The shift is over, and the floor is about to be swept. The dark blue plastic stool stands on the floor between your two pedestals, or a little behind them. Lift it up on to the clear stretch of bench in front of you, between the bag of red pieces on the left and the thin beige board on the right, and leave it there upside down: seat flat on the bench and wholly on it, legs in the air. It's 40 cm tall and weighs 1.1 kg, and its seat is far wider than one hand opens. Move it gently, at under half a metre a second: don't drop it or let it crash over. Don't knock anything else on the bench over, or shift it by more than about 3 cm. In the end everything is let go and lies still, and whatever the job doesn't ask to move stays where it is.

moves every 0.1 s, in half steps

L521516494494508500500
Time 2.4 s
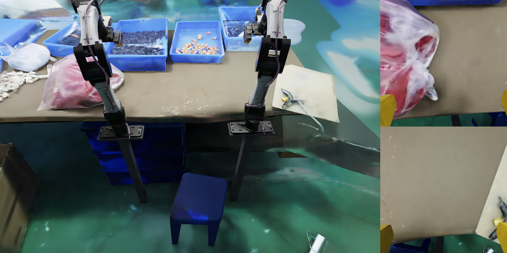C546 R581632513498589546600501503094 L407629507501587549600500500094

L541532487488516499500
L574560472478528500500
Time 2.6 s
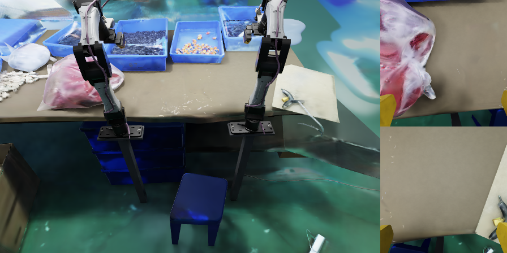C546 R581632513498589546600501503094 L410633506503589545600499494094

L599574460472536500500
L615584443468542502500
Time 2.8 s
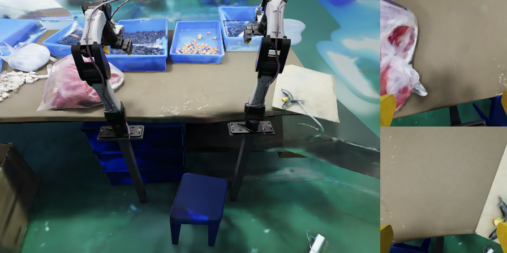C546 R581632513498589546600501503094 L417638504507592539599498485094

L618590433464544503500
L614594421462544503500
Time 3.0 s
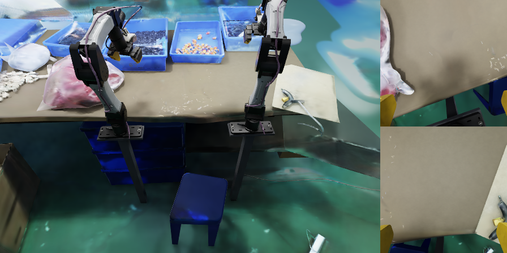C546 R581632513498589546600501503094 L431648498513596525594496467094

L613594414461544505500
L609592408463544505500
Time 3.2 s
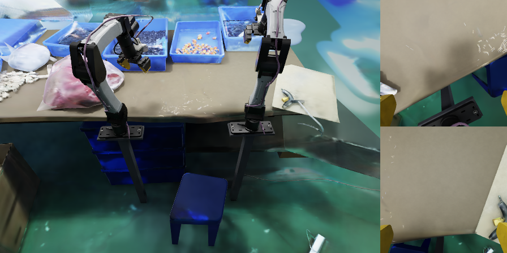C546 R581632513498589546600501503094 L440656491514598512588494454094

L610588406466544503500
L608590402464542503500
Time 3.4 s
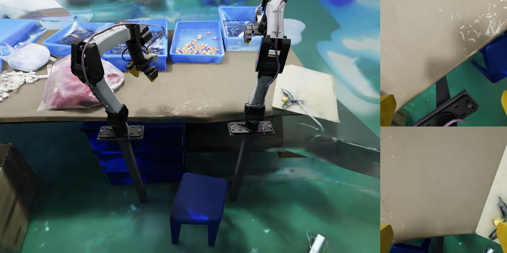C546 R581632513498589546600501503094 L449663483513599502580491441094

L608590398464542503500
L607588390466540503500
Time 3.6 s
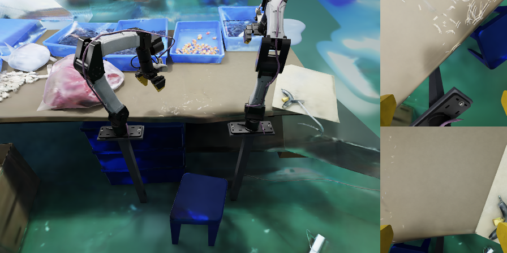C546 R581632513498589546600501503094 L458671475510599491571487431094

L603586384466540503500
L598588377468538502500
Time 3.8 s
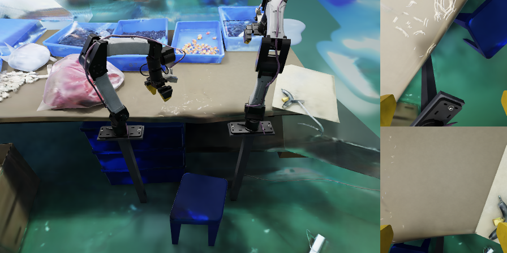C546 R581632513498589546600501503094 L467678465506598482561482423094

L594590375468538502500
L592596375470538500500
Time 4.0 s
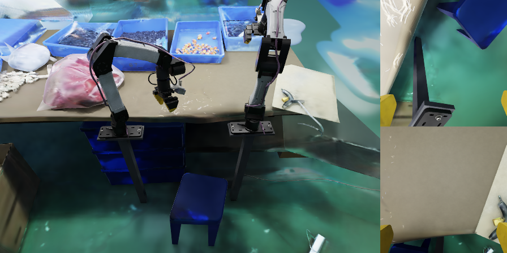C546 R581632513498589546600501503094 L474686455502597474551477417094

L592598377472538498500
L591608385472536494500
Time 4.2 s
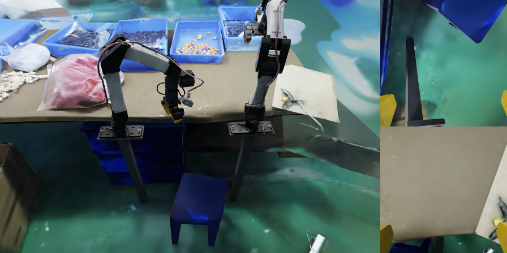C546 R581632513498589546600501503094 L481695446498595468540472413094

L589614388475536490500
L584626400475534486500
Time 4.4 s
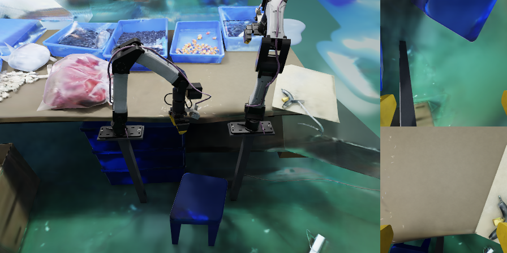C546 R581632513498589546600501503094 L487705437495593463530467411094

L581632408477536484500
L580642426480536478500
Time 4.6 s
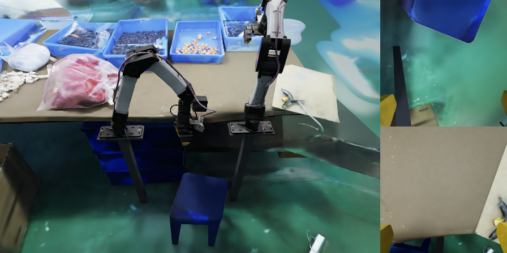C546 R581632513498589546600501503094 L492717430492591459522462410094

L583646440482538473500
L588650457485536467500
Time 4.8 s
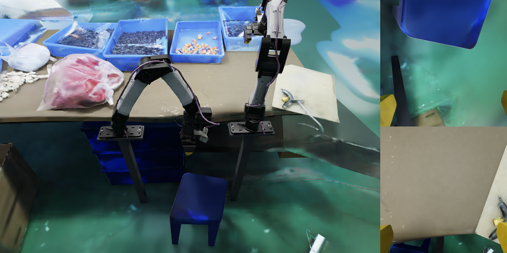C546 R581632513498589546600501503094 L497730426492590457512458410094

L591652467485536465500
L594640477487530463500
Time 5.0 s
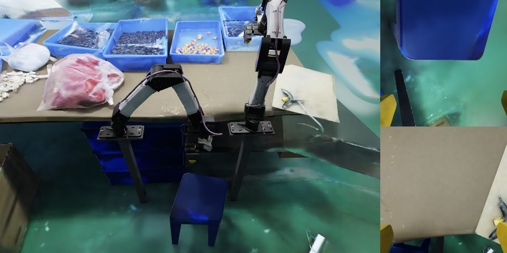C546 R581632513498589546600501503094 L503743425495589455502456410094

L592626481487526463500
L585596485489522467500
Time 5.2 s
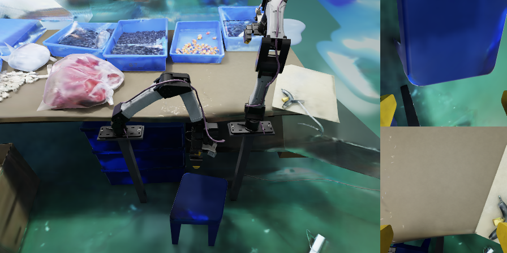C546 R581632513498589546600501503094 L510754424500589454493454411094

L579574484488518471500
L559548485490512479500
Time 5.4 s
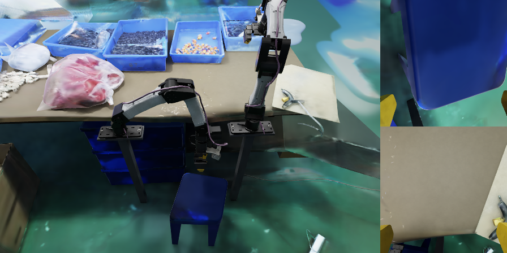C546 R581632513498589546600501503094 L517759424505588453486454412094

L539532485489510485500
L513518485490508495500
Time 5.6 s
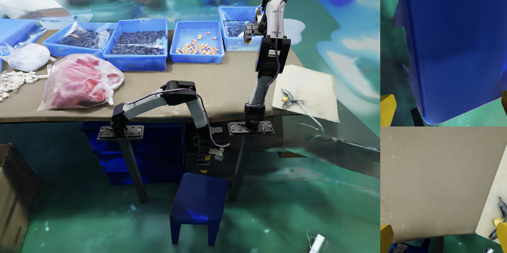C546 R581632513498589546600501503094 L520761424508588452483454413094

L499512486492506499500
L489508487492504503500
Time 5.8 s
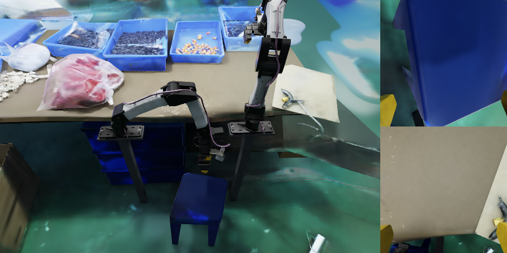C546 R581632513498589546600501503094 L521762424509587452482454413094

L487508487494504504500
L485508489494504506500
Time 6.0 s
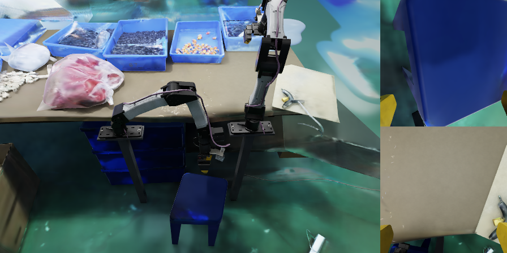C546 R581632513498589546600501503094 L521762424509587452481454413094

L485508489494502506500
L485508489494502506500
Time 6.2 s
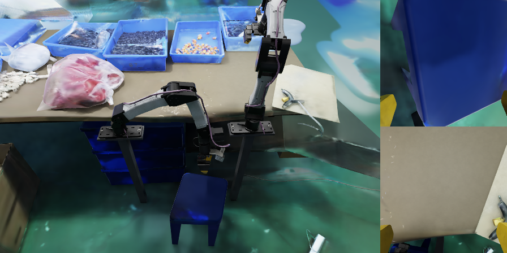C546 R581632513498589546600501503094 L521762423509586451481453414094

L489506491496502504500
L494502496
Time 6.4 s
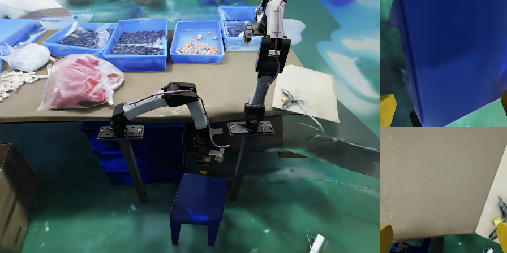C546 R581632513498589546600501503094 L520763423508586449481452415094

hold
hold
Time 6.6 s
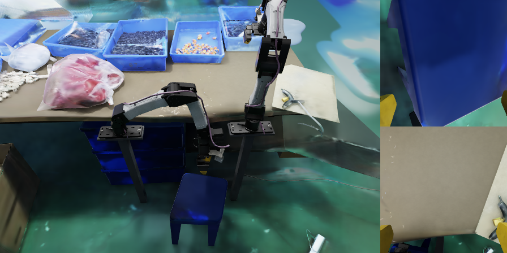C546 R581632513498589546600501503094 L520763423508586449481451415094

hold
hold
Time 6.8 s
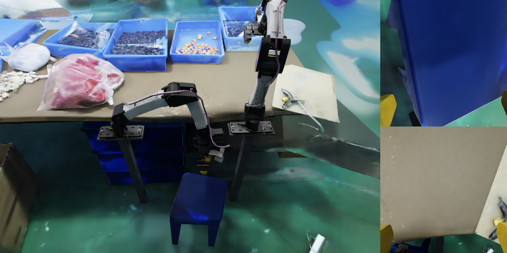C546 R581632513498589546600501503094 L520763422508586449481451415094

hold
hold
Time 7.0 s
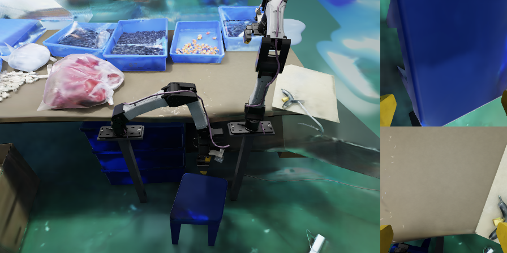C546 R581632513498589546600501503094 L520763422507586449481451415094

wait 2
L504518500500498500500
L508536501498496500500
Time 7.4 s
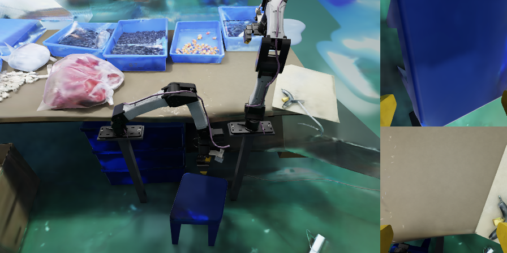C546 R581632513498589546600501503094 L520763422507586449481451415094

L512564501496494502500
L514582501492492501500
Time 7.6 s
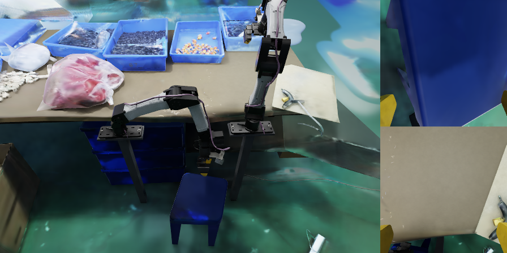C546 R581632513498589546600501503094 L521769422507585448481450415094

L514586501488490501500
L514580501484490501500
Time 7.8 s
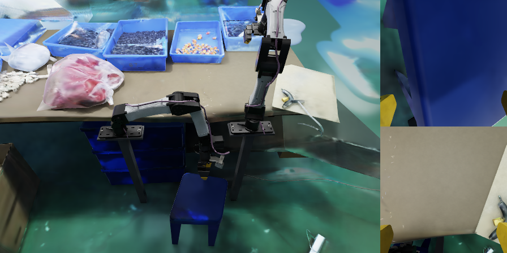C546 R581632513498589546600501503094 L521777421506584446482448417094

L514562495478492502500
L514548495472492502500
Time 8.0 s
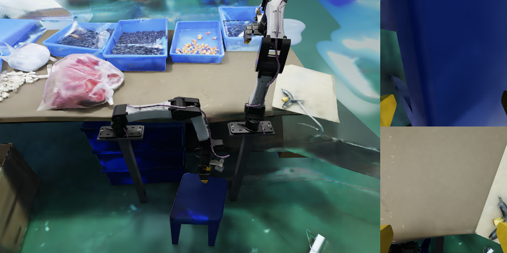C546 R581632513498589546600501503094 L522783420506581442483444419094

L509530489465494505500
L501518482459494509500
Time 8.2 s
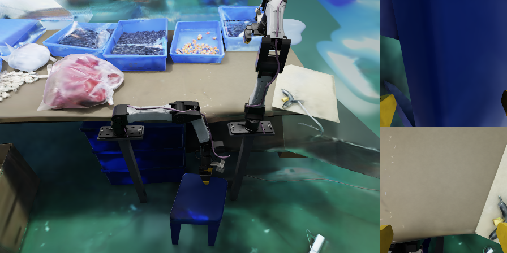C546 R581632513498589546600501503094 L524787419507577436484438423094

L496512472457498509500
L491508463457498511500
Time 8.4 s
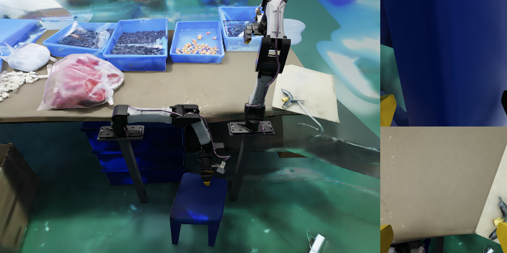C546 R581632513498589546600501503094 L524789417507570429485431430094

L489504463461498511500
L487500465465498511500
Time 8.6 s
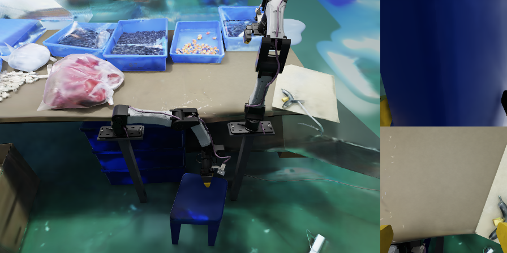C546 R581632513498589546600501503094 L524790415506564423486424436094

L488498473475500508500
L490498479481498509500
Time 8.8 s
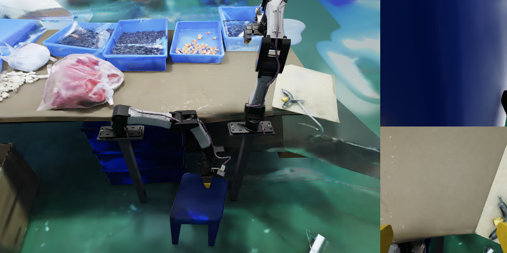C546 R581632513498589546600501503094 L524790413505560420487421440094

L491496487487498507500
L495494492492498505500
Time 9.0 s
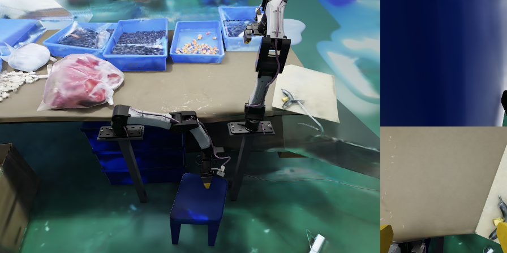C546 R581632513498589546600501503094 L523790412505558419488419442094

L494494494494498504500
L496494496
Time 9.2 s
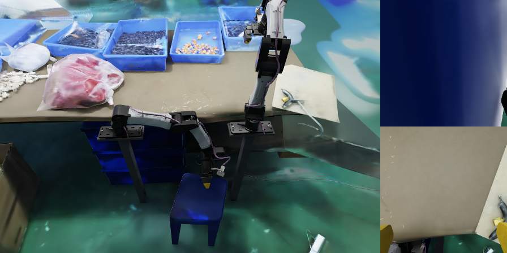C546 R581632513498589546600501503094 L523790412505557418488419443094

L496496496
L496496496
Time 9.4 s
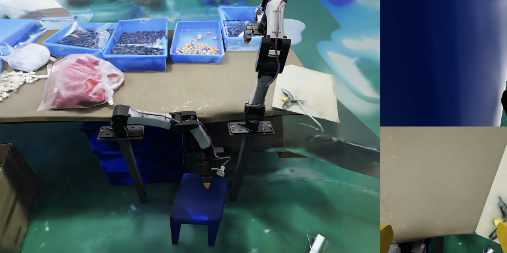C546 R581632513498589546600501503094 L523790412505557418488419443094

L496498498
hold
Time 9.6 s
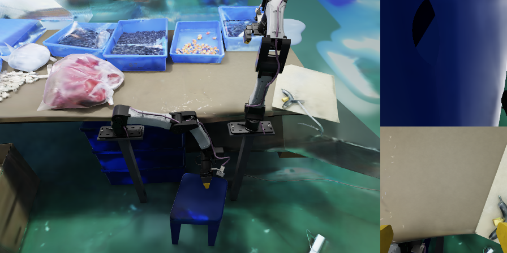C546 R581632513498589546600501503094 L523790412504556417489418444094

hold
hold
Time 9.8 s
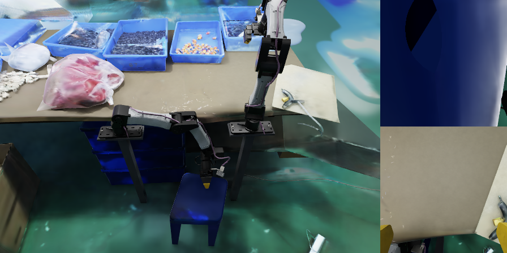C546 R581632513498589546600501503094 L523790412504556417490418444094

hold
hold
hold
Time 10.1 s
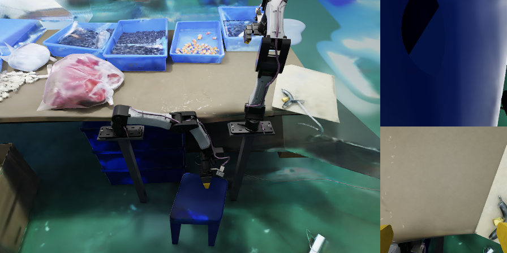C546 R581632513498589546600501503094 L523790412505556417490418444094

L502498500500500500460
L502498500500500500460
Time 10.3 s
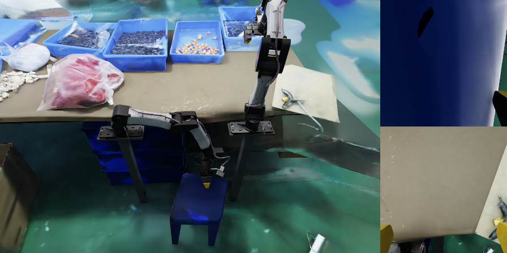C546 R581632513498589546600501503094 L522787410504550414494414450073

L504504504504502498460
L511526519523506488460
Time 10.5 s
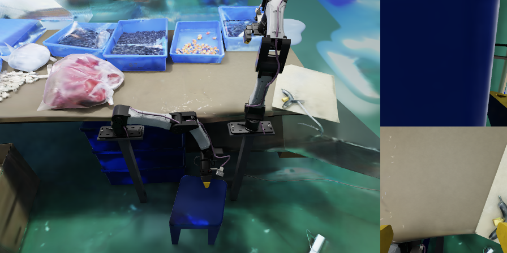C546 R581632513498589546600501503094 L521785408504544411498411455063

L512534525529508484460
L512534525529508484460
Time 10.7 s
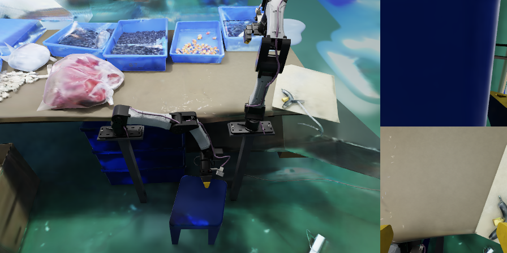C546 R581632513498589546600501503094 L521785408504544410498410456063

L512534525529508484460
L510534525527508484490
L510534525527508486490
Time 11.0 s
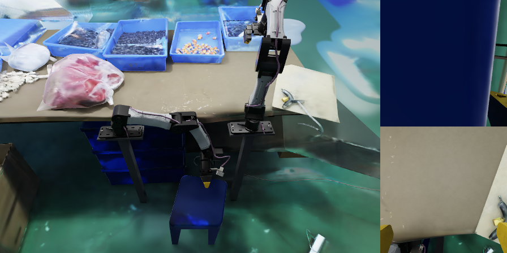C546 R581632513498589546600501503094 L521785408503544410498410455063

L510534523527508486490
L510534521527508486490
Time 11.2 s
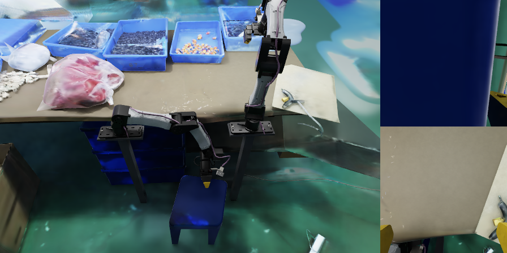C546 R581632513498589546600501503094 L521785408503545411498411455063

L508534521527508486490
L508534521527506486490
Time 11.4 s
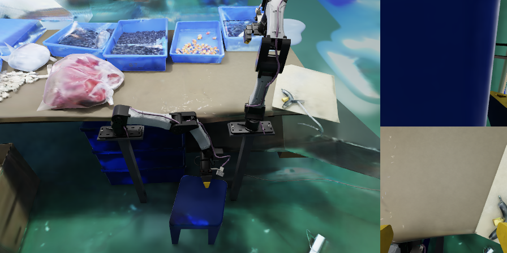C546 R581632513498589546600501503094 L521785408503545411498411455063

L508532521527506486490
L508532521527506486490
L505522508521506488490
L505512492517506489490
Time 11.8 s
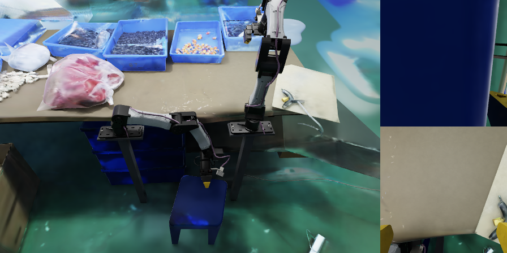C546 R581632513498589546600501503094 L521785408503544410497410456063

L500500476513506491490
L499490458507504492490
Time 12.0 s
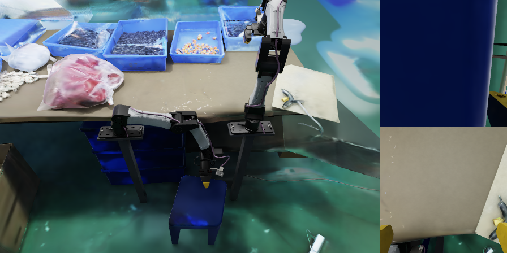C546 R581632513498589546600501503094 L521784407504544410495411455063

L499482440502504494490
L498476428496504500490
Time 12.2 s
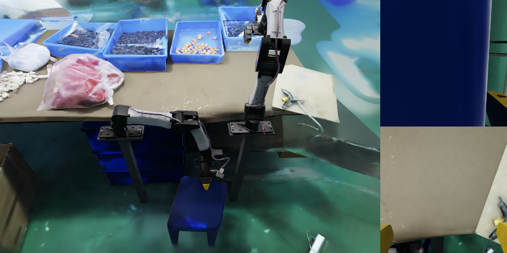C546 R581632513498589546600501503094 L521783403504545411490411455063

L490470417490502505490
L483464410483498513490
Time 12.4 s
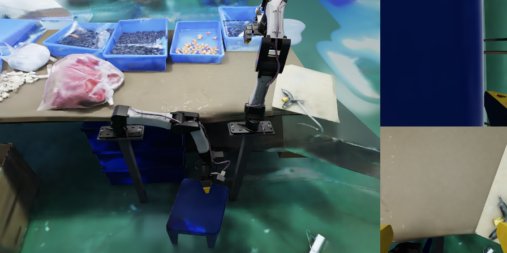C546 R581632513498589546600501503094 L522781397505544410485412456062

L473462408477496518490
L469460407472496526490
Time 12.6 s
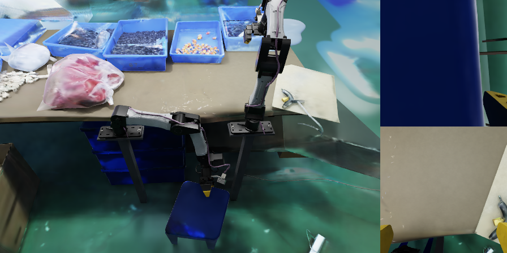C546 R581632513498589546600501503094 L523780392507543410480412456061

L450424416466506529490
L431388427461516533490
